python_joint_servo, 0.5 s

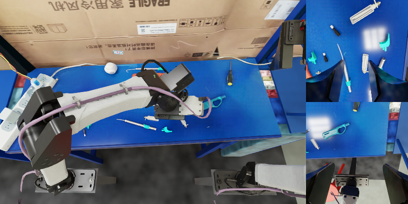R joints -10 85 110 -87 -5 -9, 274 -350 320, 48 0 -88, 0 -100 0, 87. L joints -56 114 88 -45 8 41, 243 -43 77, 7 -34 -94, -98 12 -12, 43. Camera 0 -5 702, 41 2 -91, 1 -100 -1
right.servo_j([-0.180, 1.481, 1.916, -1.513, -0.090, -0.156])
right.gripper.move(0.087)
left.servo_j([-0.969, 1.990, 1.530, -0.779, 0.135, 0.724])
left.gripper.move(0.043)

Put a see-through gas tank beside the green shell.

left.servo_j([-0.954, 2.025, 1.493, -0.809, 0.112, 0.729])
